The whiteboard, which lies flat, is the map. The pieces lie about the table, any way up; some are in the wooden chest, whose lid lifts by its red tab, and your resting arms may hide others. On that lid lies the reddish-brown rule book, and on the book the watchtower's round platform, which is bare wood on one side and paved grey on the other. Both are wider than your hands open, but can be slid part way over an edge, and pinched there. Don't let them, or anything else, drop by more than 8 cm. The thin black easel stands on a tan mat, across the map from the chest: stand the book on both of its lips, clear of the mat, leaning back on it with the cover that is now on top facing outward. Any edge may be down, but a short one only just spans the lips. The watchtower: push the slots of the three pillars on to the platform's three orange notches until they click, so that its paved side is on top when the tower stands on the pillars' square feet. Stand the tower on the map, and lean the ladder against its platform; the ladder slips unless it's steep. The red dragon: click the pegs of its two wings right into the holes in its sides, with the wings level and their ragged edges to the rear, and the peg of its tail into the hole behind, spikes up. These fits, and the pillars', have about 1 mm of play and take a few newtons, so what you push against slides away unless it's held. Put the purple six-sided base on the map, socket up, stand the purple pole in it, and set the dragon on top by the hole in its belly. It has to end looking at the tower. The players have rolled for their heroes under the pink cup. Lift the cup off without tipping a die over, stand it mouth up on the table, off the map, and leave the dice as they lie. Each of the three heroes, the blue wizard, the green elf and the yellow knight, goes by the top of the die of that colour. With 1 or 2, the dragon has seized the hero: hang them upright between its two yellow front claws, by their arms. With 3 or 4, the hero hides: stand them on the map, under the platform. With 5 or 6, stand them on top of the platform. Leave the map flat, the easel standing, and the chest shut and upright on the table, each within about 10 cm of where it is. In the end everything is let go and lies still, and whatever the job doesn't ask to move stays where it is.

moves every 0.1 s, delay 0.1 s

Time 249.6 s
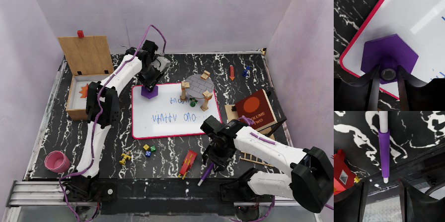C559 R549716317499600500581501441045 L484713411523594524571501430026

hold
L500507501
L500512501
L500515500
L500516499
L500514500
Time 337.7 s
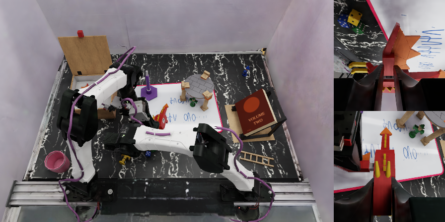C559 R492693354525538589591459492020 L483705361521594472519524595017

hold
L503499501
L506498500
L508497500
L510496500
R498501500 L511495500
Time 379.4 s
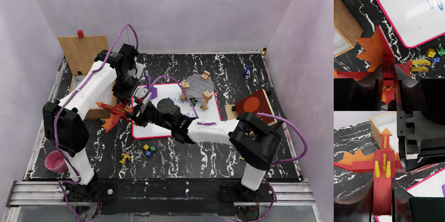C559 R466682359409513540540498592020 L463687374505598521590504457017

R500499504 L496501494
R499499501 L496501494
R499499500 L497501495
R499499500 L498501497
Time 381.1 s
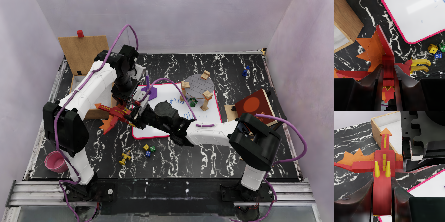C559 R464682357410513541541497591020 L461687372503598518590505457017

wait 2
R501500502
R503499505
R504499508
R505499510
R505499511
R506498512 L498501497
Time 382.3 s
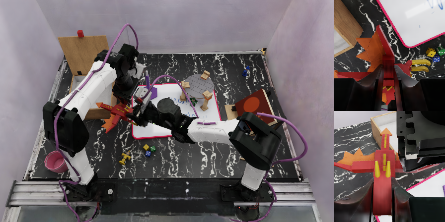C559 R466682359409513539539499592020 L463687373505598521590504457017

R503497511 L497501494
R502497508501503500490 L497501494
R501497505501503500490 L497501494
R499498502501503500490 L497501494
R498498500501503500490 L497501494
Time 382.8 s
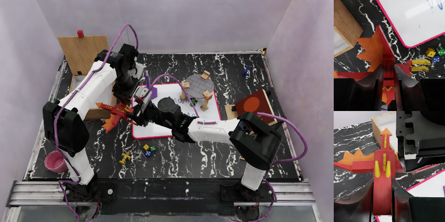C559 R465682358408513538538499592020 L463687373505598520590504457017

R498498498501504500490 L498501495
R499498500501504500490
R500498500501504500490
R500498499501503500490 L501500503
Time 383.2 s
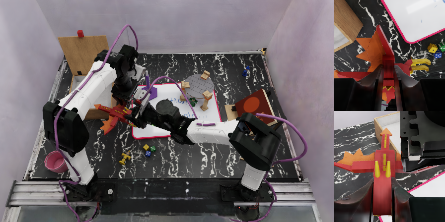C559 R464682356409513538538499592020 L461687371503598518590505457017

R500499499501503500490 L501500503
L501500503
L502500503
L502500503
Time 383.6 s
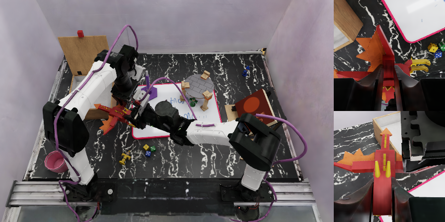C559 R464682356409513540540498592020 L461687371503598517590505457017

L502500503
L501500503
L501500503
L501500503
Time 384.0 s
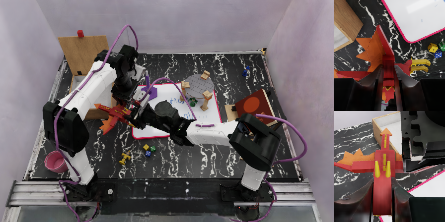C559 R464682356410513541541498591020 L461687371503598518590505457017

L502500503
L502500502
L501500502
L501500502
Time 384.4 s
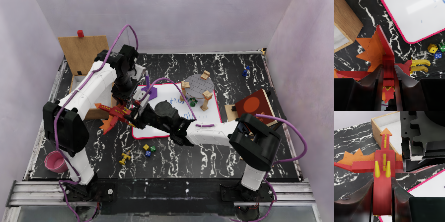C559 R464682357410513541542498591020 L462687372503598518590505457017

hold
L501500501501500500514
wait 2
R499503496 L500498503502500500492
R498503495499497499490 L501498503502500500491
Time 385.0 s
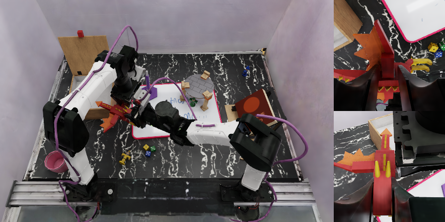C559 R465681358411512543543497590020 L461688371503599517590505457029

R498503495499497499490 L501498503502500500493
R498503495499497499490 L501498503
R498503495499497499490 L501498503
R498503495 L501498503
R499503496 L501498503502500499504
R499502496 L501498503
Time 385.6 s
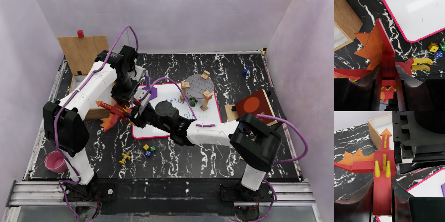C559 R465681358411512544544497590020 L461688371503599517590505457021

R499502496 L502498503
R499503497 L501498503
R500503498 L501499503
R500503499 L501499503
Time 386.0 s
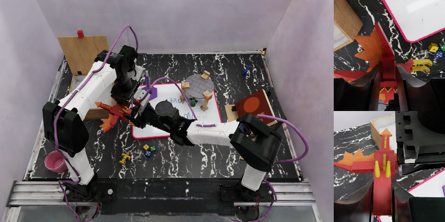C559 R464681357410512542542497591020 L461687371503598517590505457024

R500503500 L500487500
R500503500 L499475496
R500503500 L497464496
R500504500 L493458496
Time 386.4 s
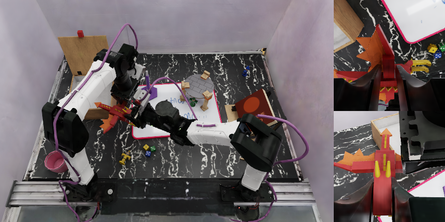C559 R464681357410512542541497591020 L462684372504598520590505457024

R500504501 L483464503504497499500
R500504501 L475474511508494499500
R501504501 L474488512506494500500
R506495512499499499490 L473487518510494499500
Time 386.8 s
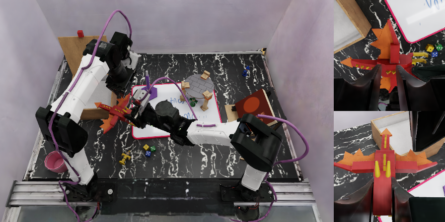C559 R464681357410512541541497591020 L459673375506596528592506460024

R511486524500497499490 L476486523513495498500
R514478531500495499490 L476486528515494498500
R515468537501494500490 L474485532516493497508
R512462533502492501490 L474485534517493497508
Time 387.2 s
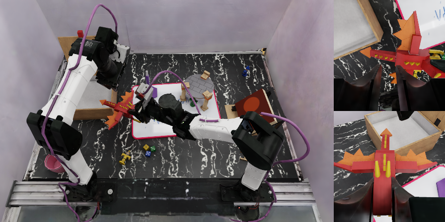C559 R469681364410516541541498591020 L451669380506592539594507467025

R510464527501489500490 L475486534517494497506
R511471526500488499490 L475485535517494497508
R512477528499488498490 L476483536518494497508
R512483528499488497490 L477482536518495497506
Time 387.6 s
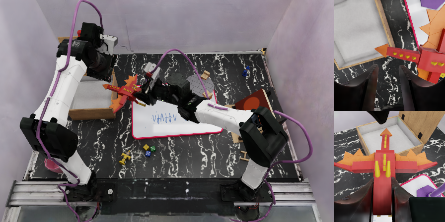C559 R474669376408514537537498593020 L443665388505585552597509476037

R512491530498488496490 L477482536519495496508
R511501533497488495490 L477481536519495496507
R511510532495488493490 L478481536519495495505
R512515534494488493490 L478479537520495495500
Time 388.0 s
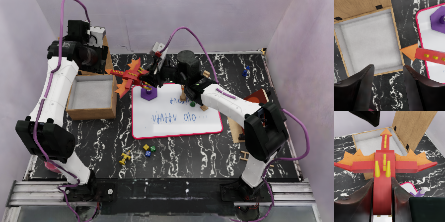C559 R479659387406512531530495595020 L435661397502576565598510486046

R513515534494488493490 L478479538521495495500
R513513533495488494490 L479478537520495495500
R514517534495488495490 L478476538521495495500
R515521534494487495490 L478474539522495494500
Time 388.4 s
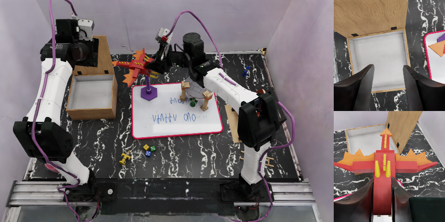C559 R484657400404515524524495597020 L428657405499565576599509493046

R514524531493487495490 L479477537521495494500
R509531519493490495490 L479478537520494494500
R505535505492492496490 L482479535519495494500
R500535495493493496490 L484481533518495494500
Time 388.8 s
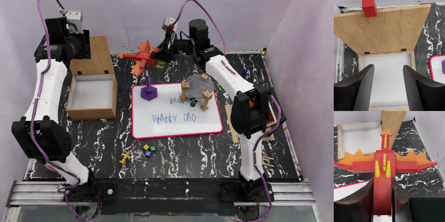C559 R490659412403518518518494598020 L420651414495549587600507502046

R497532494494494498490 L486488530515496494500
R497533495493495498490 L489494526511497495500
R497533496493496497490 L492499524508498495500
R497530497493497498490 L494503523505499496500
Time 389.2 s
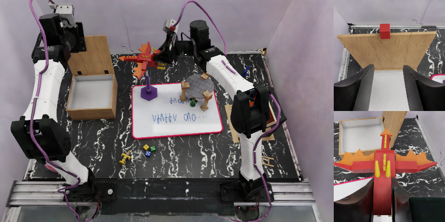C559 R490660411403518516515494599020 L416646419492540591600505506046

R497527498494497498490 L495506522504500496500
R497527498494497498490 L495506521503500497500
R497526498494497498490 L495501521504500497500
R497525498494497498490 L495498520505500497500
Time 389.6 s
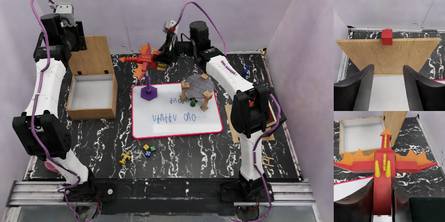C559 R490661411403518515515495599020 L415649422492539592600504507046

R498521498495498498490 L496495519506500497500
R499512498497498499490 L496492516506500497500
R499502497 L497491514506500497500
R499495497 L497492513505500497500
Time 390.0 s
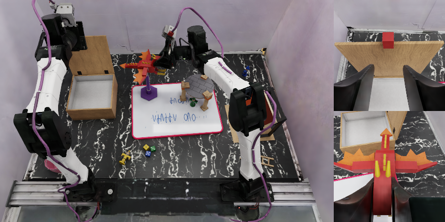C559 R490668411403521513513500599020 L415650424492538592600503507046

R500495498 L498493512504500497500
R500495499 L498493512504500497500
R500495499 L498495510503500498500
R500495499 L499497506
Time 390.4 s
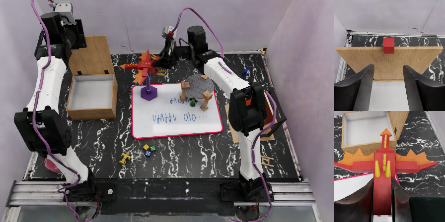C559 R490668411403521512512500599020 L414649426493536593600501507046

R500495500 L500498502
R500494500 L501498501
R500494500 L500498500
R500494500
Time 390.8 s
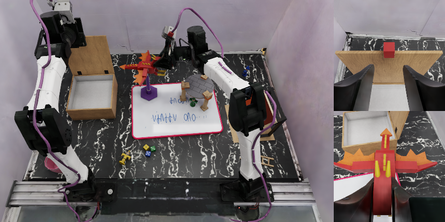C559 R490669410403521512512501599020 L414648427493535593600500507046

R499494500
R500494500 L500502499
R500494500 L500503499
R500494501 L500503499
R500494501 L500503499
R500495501 L500503499
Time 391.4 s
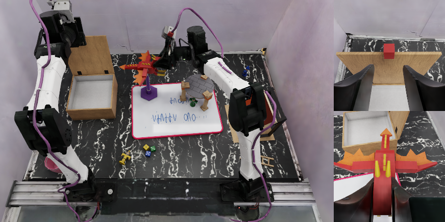C559 R490668410403521511512500599020 L414647427493534594600500507046

R500496500 L500503499
L500502499
L500503499
L500503499
L500503499
L500502499
L500502499
L500503499
R500502499 L500502499
R499505499501501502490 L500502499
R499507499 L500503499
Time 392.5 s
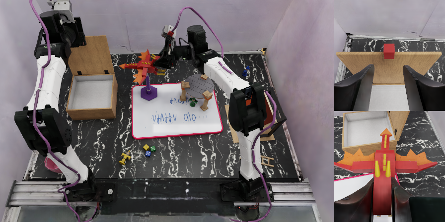C559 R489667411403520512512500599020 L414647427493534594600500507046

R499510499 L500503499
R499510499 L500502499
R500510499 L500502499
R501512500 L500503499
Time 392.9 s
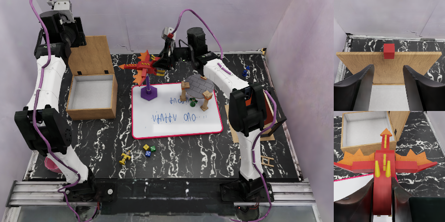C559 R489669410402519512512498599020 L414647427493534594600500507046

R501514499
R501512499
R501512500
R501512500
